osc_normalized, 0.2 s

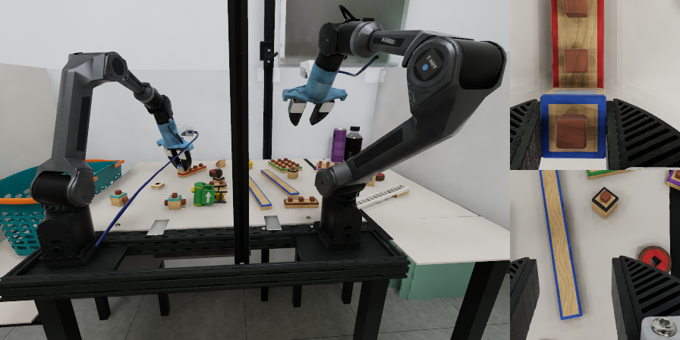R 213 -258 236, 66 6 -75, 8 -100 0, 39. L 431 141 41, 24 -19 -95, -60 -80 0, 31. Camera -494 -54 318, 95 -8 -31, -9 -100 0

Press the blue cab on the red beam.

[0.000, 0.000, 0.000, 0.000, 0.000, 0.000, 0.17, 0.006, 0.000, 0.013, -0.040, -0.011, -0.008, 0.99]
